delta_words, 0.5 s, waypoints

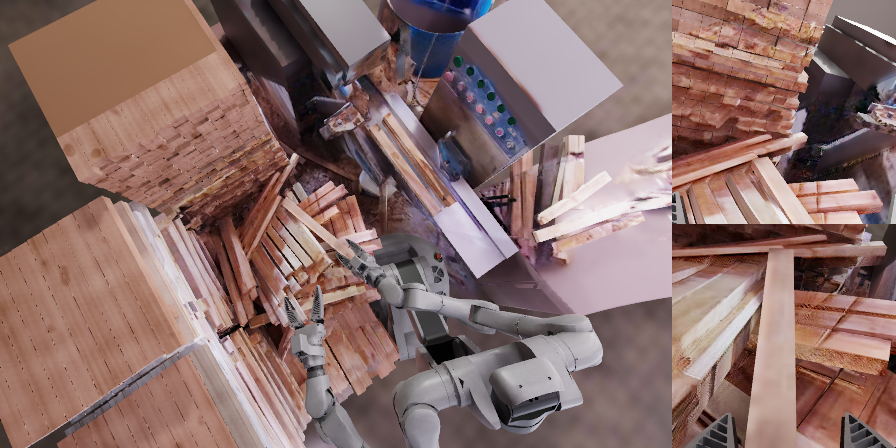R 36 1252 132, -53 62 57, 62 -18 77, 62. L -115 1062 -49, -22 33 92, 88 -33 33, 119. Camera 1208, 0 98 18, 100 0 0

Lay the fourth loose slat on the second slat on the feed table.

R left 40 up 1 away 25 tipnear 1 ccw 1 tipleft 4 open 1 L right 0 tipaway 0 open 1
